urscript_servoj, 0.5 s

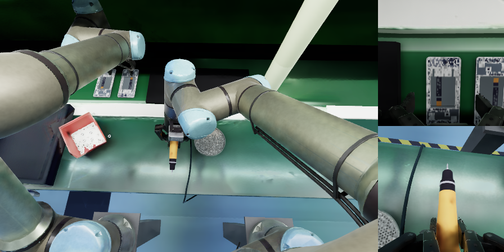R joints 112 -82 119 -116 -79 19, 315 70 108, -26 12 -96, -3 99 13, 31. L joints 83 -63 96 -124 -91 -6, 630 318 101, 0 -1 -100, 0 100 -1, 87. Camera 77 2 783, 41 2 -91, 3 -100 -1
servoj([1.9591, -1.4309, 2.0781, -2.0260, -1.3726, 0.3345]) # right
rq_move(165) # right
servoj([1.4549, -1.1050, 1.6802, -2.1556, -1.5827, -0.1017]) # left
rq_move(2) # left

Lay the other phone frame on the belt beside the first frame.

servoj([1.9633, -1.3152, 2.0071, -1.9429, -1.3729, 0.4468]) # right
rq_move(255) # right
rq_move(0) # left
